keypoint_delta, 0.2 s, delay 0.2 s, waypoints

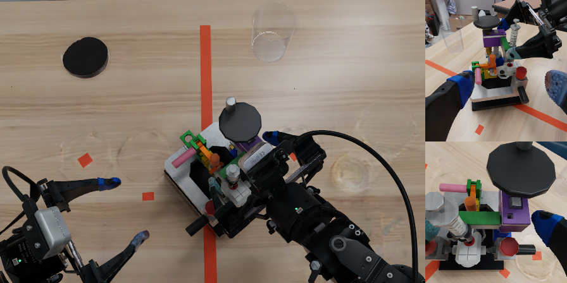R 39 665 186, -52 50 69, 77 -9 64, 92. L -103 611 107, 86 12 49, 50 -1 -87, 69. Camera 816, 0 95 30, 100 0 0

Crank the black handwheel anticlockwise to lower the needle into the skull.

R510488486497501499505499503 L500500500502500496498500504
